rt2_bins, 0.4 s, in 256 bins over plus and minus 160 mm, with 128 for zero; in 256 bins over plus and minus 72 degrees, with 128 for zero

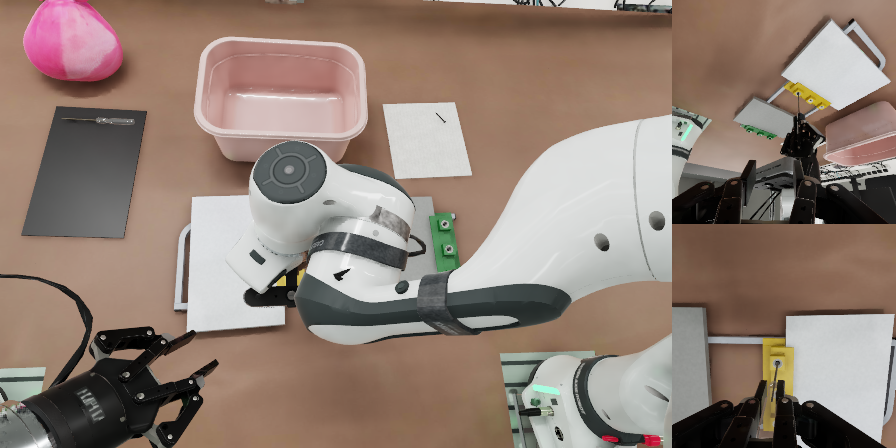R 219 -13 135, 2 -1 -100, -2 100 -1, 10. L 65 97 318, 46 -58 -67, 78 62 0, 38. Camera 10 -9 859, 37 -11 -92, -4 -99 10

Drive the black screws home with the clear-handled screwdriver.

0 128 127 127 128 128 47 255 128 128 128 128 128 128 139
